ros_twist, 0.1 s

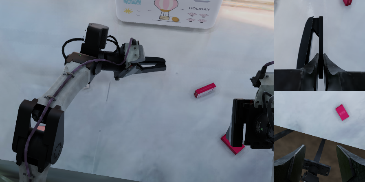R 316 -248 280, 44 26 -86, 22 -96 -18, 62. L 549 27 82, 29 -85 -44, -96 -26 -12, 8. Camera 47 -45 1033, 41 7 -91, 16 -99 0

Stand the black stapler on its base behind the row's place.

right_twist: {linear: {x: 0.063, y: 0.038, z: -0.072}, angular: {x: 0.29, y: 0.03, z: 0.31}}
right_gripper: {position: 0.061}
left_twist: {linear: {x: -0.078, y: -0.070, z: 0.021}, angular: {x: -0.21, y: -0.47, z: -0.17}}
left_gripper: {position: 0.000}
